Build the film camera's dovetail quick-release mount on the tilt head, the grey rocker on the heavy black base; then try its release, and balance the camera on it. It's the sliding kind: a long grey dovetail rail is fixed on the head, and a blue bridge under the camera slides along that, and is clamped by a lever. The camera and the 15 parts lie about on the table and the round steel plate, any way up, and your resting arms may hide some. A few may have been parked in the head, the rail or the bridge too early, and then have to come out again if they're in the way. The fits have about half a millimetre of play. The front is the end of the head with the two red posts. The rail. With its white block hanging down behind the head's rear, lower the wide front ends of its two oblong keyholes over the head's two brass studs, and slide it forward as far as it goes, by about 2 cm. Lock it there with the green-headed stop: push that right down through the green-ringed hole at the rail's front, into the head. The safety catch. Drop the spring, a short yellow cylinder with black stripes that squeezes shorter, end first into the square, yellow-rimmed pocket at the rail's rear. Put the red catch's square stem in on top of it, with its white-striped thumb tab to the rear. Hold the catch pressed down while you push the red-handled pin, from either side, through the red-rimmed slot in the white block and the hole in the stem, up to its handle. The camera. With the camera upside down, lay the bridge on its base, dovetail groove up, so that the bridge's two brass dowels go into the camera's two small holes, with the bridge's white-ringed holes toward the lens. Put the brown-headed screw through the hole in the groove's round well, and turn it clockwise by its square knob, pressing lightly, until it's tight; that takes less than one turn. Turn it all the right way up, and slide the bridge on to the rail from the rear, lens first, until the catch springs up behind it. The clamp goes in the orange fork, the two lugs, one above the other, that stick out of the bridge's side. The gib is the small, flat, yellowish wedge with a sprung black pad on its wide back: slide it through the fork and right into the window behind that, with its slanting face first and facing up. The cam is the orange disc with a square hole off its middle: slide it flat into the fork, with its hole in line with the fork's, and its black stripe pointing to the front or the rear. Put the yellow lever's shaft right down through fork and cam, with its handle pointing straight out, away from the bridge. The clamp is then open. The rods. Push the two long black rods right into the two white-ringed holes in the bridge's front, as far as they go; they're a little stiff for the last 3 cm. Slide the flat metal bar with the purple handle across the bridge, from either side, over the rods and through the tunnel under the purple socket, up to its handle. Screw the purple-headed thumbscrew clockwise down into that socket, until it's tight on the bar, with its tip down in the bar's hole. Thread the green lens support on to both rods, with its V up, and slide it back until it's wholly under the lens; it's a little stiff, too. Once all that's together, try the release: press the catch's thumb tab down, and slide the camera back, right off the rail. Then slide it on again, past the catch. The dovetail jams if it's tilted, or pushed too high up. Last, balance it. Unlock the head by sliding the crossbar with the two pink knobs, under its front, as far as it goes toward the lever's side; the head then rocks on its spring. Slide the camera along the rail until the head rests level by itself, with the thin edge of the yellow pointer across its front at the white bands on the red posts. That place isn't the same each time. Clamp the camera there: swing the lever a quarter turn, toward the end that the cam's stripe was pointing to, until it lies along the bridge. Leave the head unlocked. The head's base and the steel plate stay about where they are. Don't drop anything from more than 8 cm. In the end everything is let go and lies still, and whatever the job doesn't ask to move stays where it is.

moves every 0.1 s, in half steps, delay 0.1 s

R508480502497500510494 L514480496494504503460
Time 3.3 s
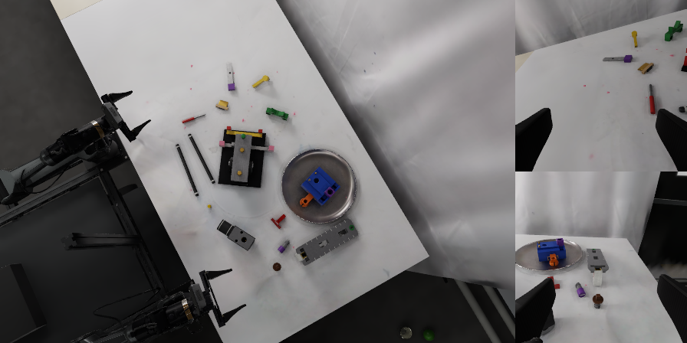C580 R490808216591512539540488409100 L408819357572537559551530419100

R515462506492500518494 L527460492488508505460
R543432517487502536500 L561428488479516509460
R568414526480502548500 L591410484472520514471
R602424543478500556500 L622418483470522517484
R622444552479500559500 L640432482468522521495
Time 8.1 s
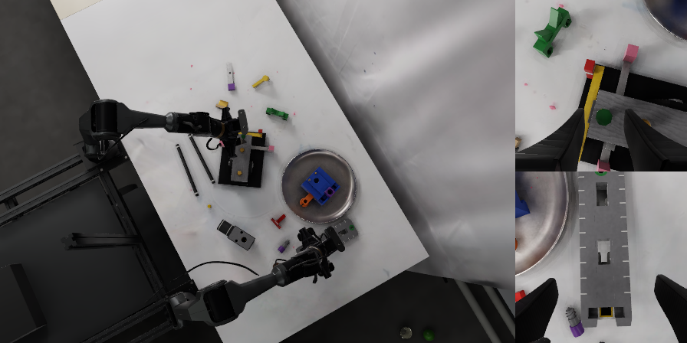C580 R553835244526595515548501413095 L491836336550586507514500401038

L503506502
hold
hold
hold
L501500503503500499468
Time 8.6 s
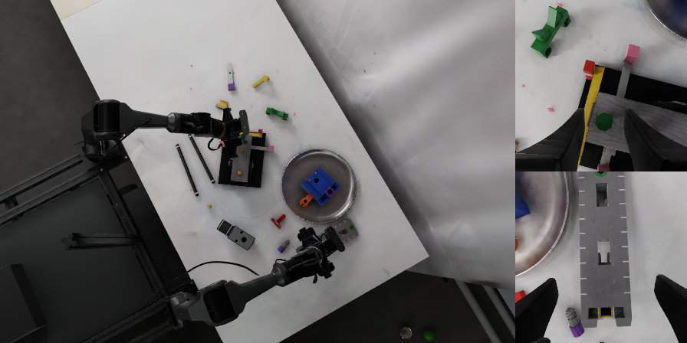C580 R553834244526595515548500413095 L492837336550586507514500401038

L501500503503500499468
L500500500501500498483
L500500500503500499491
L499500502502502501491
L499500502500502500491
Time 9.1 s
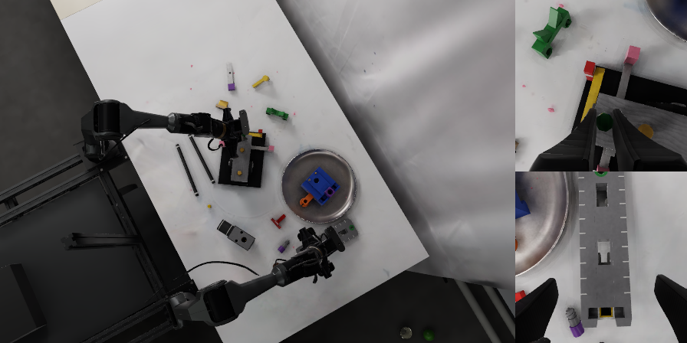C580 R553834244526595515548500413095 L492837336550586507515500401015

hold
hold
hold
hold
L498488499
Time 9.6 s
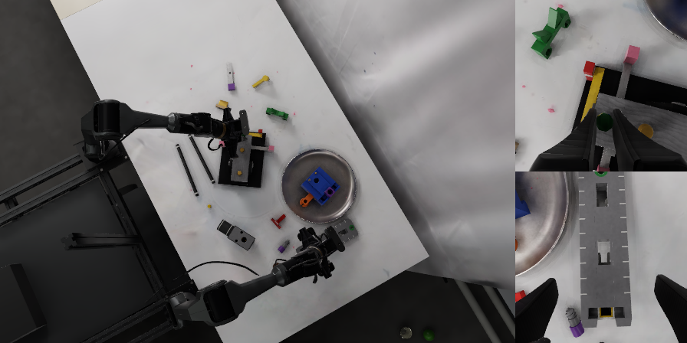C580 R553834244526595515548500413095 L492837336550586507515500401015

L498474499
L498464499
L497454501
L497450501
L499448502
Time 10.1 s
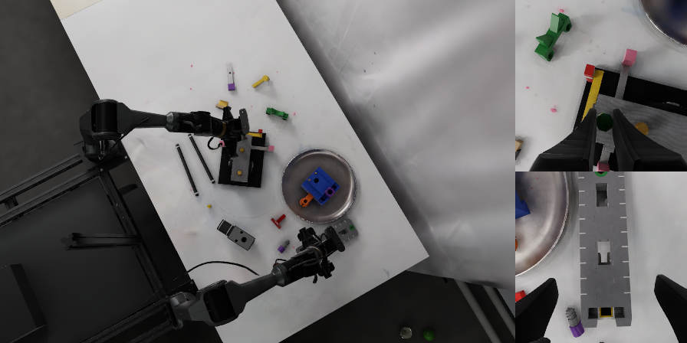C580 R553834244526595515548500413095 L493833336550586507514500401015

L489440512503498495490
L479430521502496492490
L448418540503490490490
L417414555503488490490
L385424559502486492490
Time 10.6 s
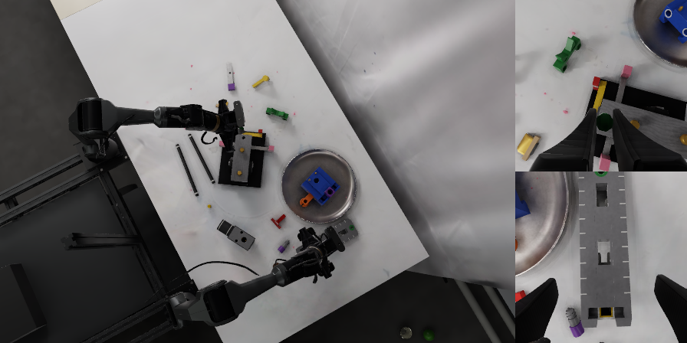C580 R553834244526595515548500413095 L489818339556582509517499401015

L369432558504484493490
L356448548503484495490
L349462542503484495490
L343480532504484497490
L341494522504484497490
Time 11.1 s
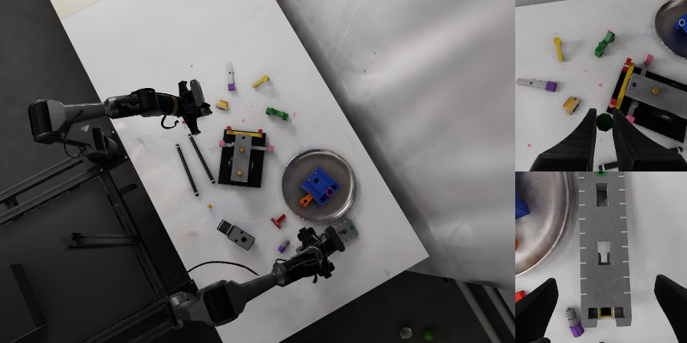C580 R553834244526595515548500413095 L463804350561577517528499404015

L346514510503484499490
L349528503501484498490
L376536497501486498490
L398538494502488501490
L440526496501492503490
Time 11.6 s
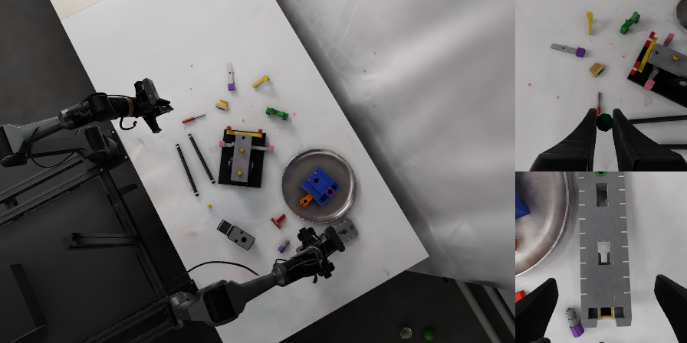C580 R553834244526595515548500413095 L433806352562574526539499408015

L469516499
L486508501
L491508500
L491508500
L491508500
L490508501
L490508501
L490508501
L491508500
L491508500
L491508500
L491508500
L490508501
L490508501
L490508501
L491508500
L491508500
L491508500
L491508500
L491508500
L490508501
L490508501
L490508501
L491508500
R503514502 L491508500
R507530504 L491508500
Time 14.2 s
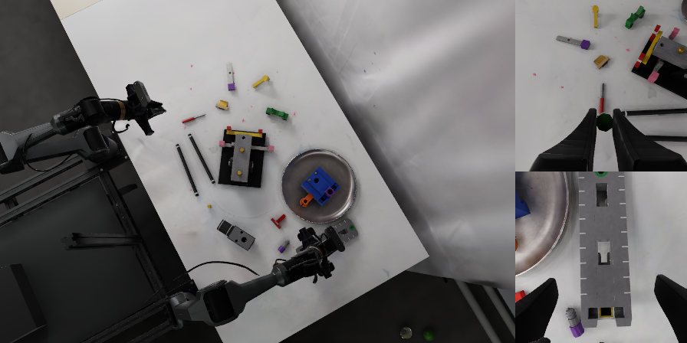C580 R553835244526595515548500413095 L429807351562573527541499409015

R510544506 L491508500
R510550506 L491508500
R505540503 L490508501
R503536504 L490508501
R503532504 L490508501
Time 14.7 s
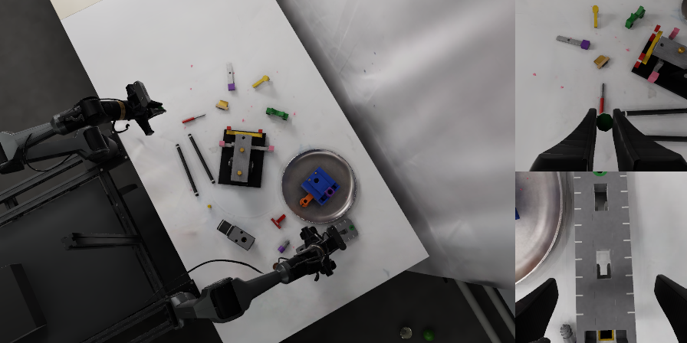C580 R556841245527595515548500412095 L429807351562573527541499409015

R503532504 L491508500
R498524503 L491508500
R498522503 L491508500
R498520503 L490508501
R498522503 L490508501
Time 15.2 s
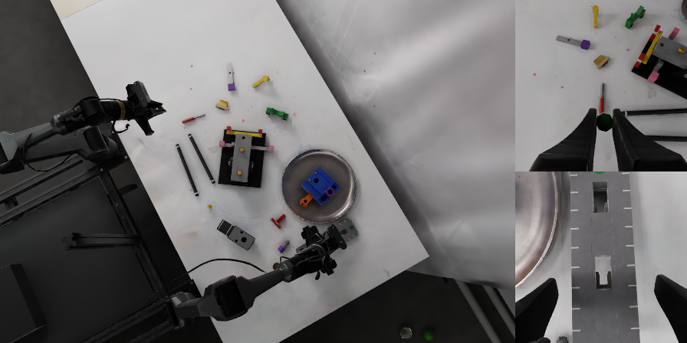C580 R557846245527595515548500412095 L429807351562573527541499409015

R498522503 L490508501
R500522504 L491508500
R498518503 L491508500
R498512503 L491508500
R496506503 L491508500
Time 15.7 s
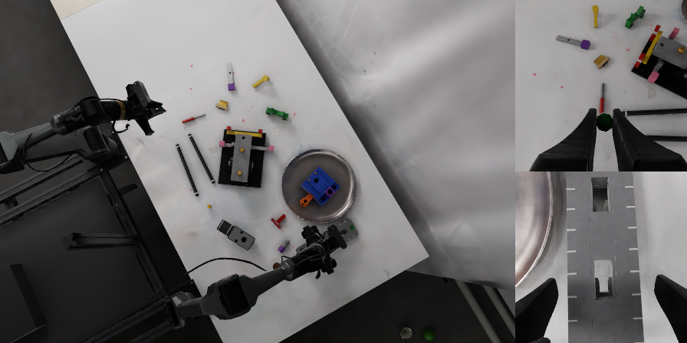C580 R558849246526595515548500412095 L429807351562573527541499409015

R496504503 L491508500
R496502503 L490508501
R496502503 L490508501
R496502503 L490508501
R496502503 L491508500
R496502503 L491508500
R496502503 L491508500
R496502503 L491508500
R496502503 L491508500
R497502501 L490508501
L490508501
L492508502
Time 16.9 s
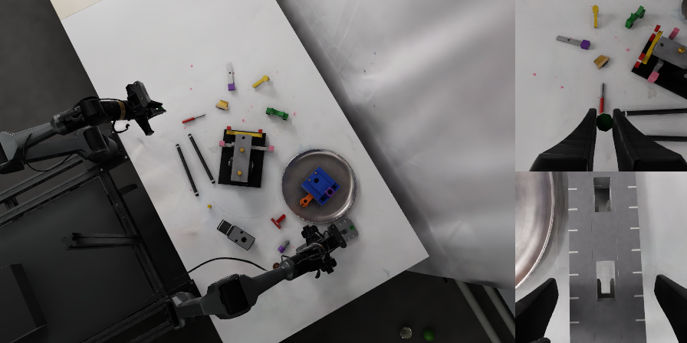C580 R558850246526595515548500412095 L429807351562573527541499409015

L491508500
L491508500
L491508500
L490508501
L491508500
L491508500
L491508500
L490508501
L490508501
L492508502
L491508500
R500500500500500500460 L491508500
R500500500500500500460 L491508500
R500500500500500500470 L491508500
R500500500500500500486 L491508500
R500500500500500500487 L493508501
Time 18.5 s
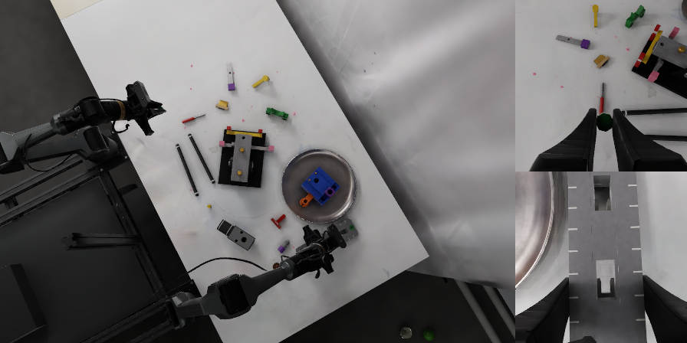C580 R557850246526595515548500413064 L428808351562574527541499409015

R500500500500500500486 L495506502
L495506502
L495506502
L495506502
L495506502
L495506502
L495506502
L495506502
L495506502
L495504502
L495504502
L495504502
L495504502
L495506502
L495506502
L495504502
L495504502
L496504500
L497504501
L497504501
L496504503
L496504503
L497504501
L497504501
L497504501
L497504501
R503478502502500497490 L497504501
R509456505503500495490 L496504503
R513430514506498490490 L496502503
R519406524508496486490 L497504501
R511384563513484477490 L497504501
R497376599516474472490 L497504501
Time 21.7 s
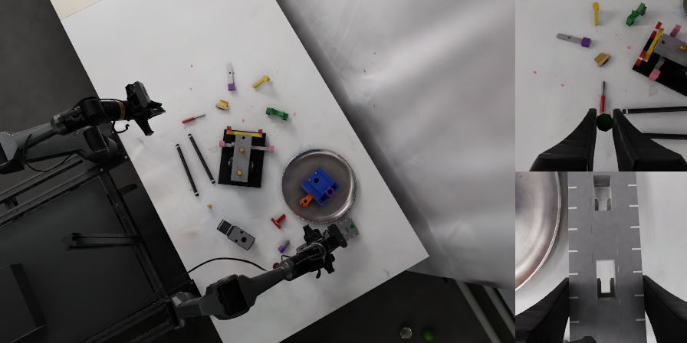C580 R558845248527595516550501413064 L428808351561574527541500409015

R466384627518462471490 L497504501
R445392641517458473490 L497504501
R425404639518454476490 L497504501
R414414635517454477490 L497504501
R401424625516454479490 L497504501
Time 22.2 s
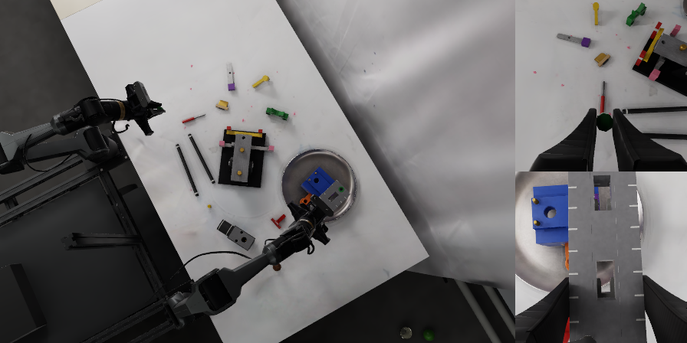C580 R547829272531589533572500431064 L428808351561574527541500409015

R393428619517454482490 L497504501
R381434610516454484490 L497504501
R375440602518454485490 L497504501
R365450590517454486490 L497504501
R361458581514454487490 L497504501
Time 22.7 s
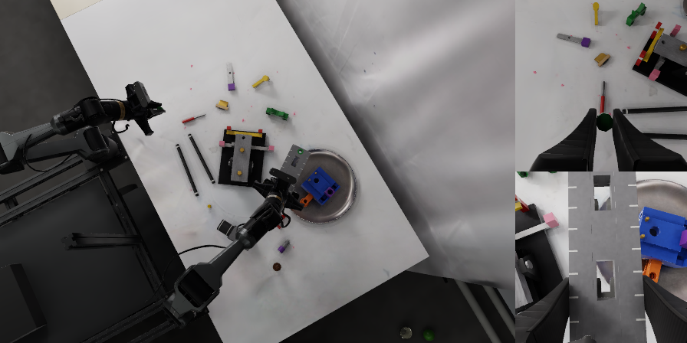C580 R521823294522585547591499459064 L428808351561574527541500409015

R358474563511456492490 L497504501
R358486549507458495490 L497504501
R386508524503470499490 L497504501
R415522505499480502490 L497502501
R458532502500492500490
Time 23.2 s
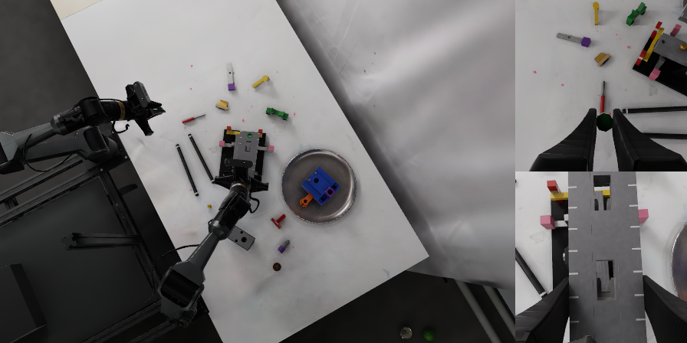C580 R491827303506586551599500489064 L428808351561574527541500409015

R488534505505498496490
R505512512509500496490
R510498515509502496490
R508484514509502496490
R509480512509502496490
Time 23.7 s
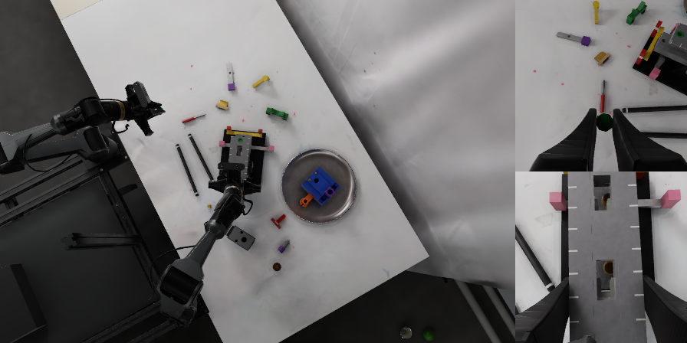C580 R487835301503587549600501493064 L428808351561575527541500409015

R509480512508502498490
R508478511506502497490
R509478512506504497490
R509478512506504497490
R509478512506502497490
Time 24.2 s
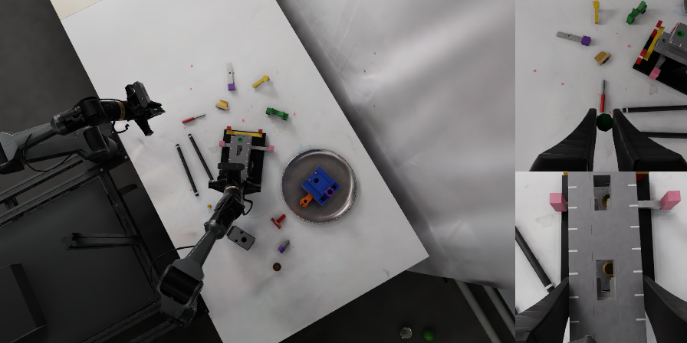C580 R487835302503587549600501493064 L428808351561575527541500409015

R509478512506502497490
R509478512506502497490
R509478512506502497490
R509478512506502497490
R509478512506502497490
R509478512506502497490
R509478512506502497490
R509480509506502497490
R507484508506502497490
R504488505
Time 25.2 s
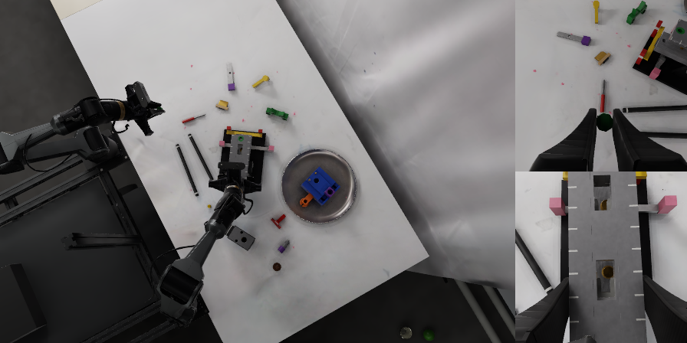C580 R487834302504586550600500492064 L428808351561575527541500409015

R504488505
R503490502
R503490502
R503490502
R502490501
R502490501
R504496500
R505500498502504501490
R506502497
R506508494
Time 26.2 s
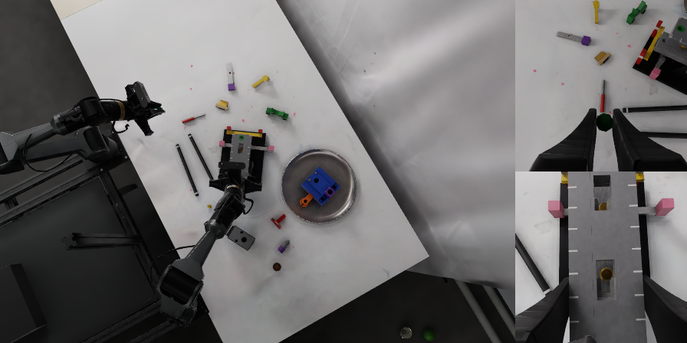C580 R488834303505586551600500492064 L428808351561575527541500409015

R507514492499504502490
R505514491
R506510494
R505506496
R504504497
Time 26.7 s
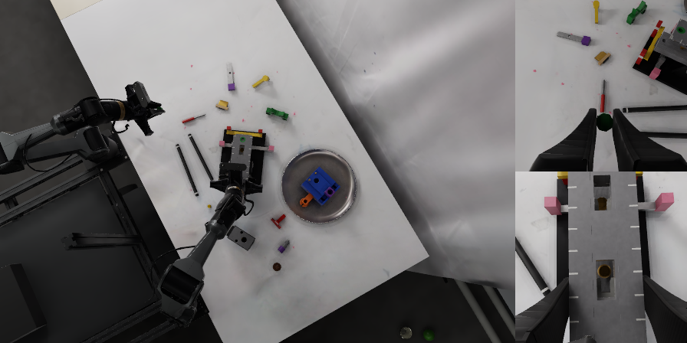C580 R488835302505586551600500491064 L428808351561575527541500409015

R504504497
R504504497
R504504497
R504504497
R501504498
R501504498
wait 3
R501504498
R501506498
R499508497
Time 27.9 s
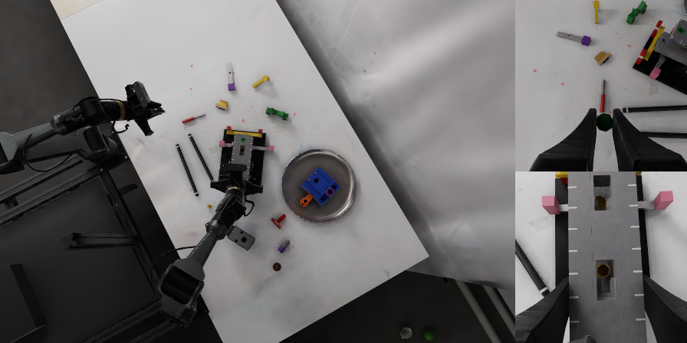C580 R489836302505586551600500490064 L428808351561575527541500409015

R499508497
R498508499498500499490
R498506499
hold
hold
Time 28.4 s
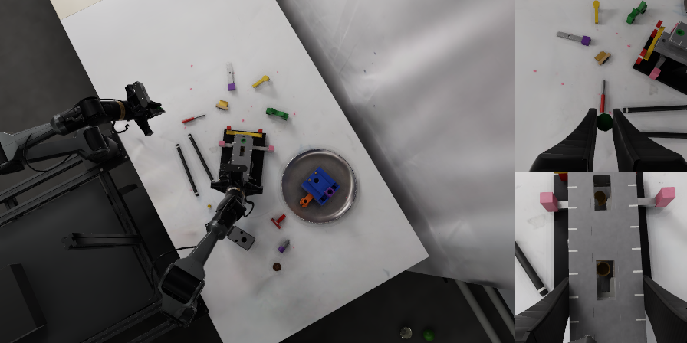C580 R489837301505586551600500490064 L428808351561575527541500409015

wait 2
R498504499
R500504500
R498506499497500501490
R497506501
R497506501
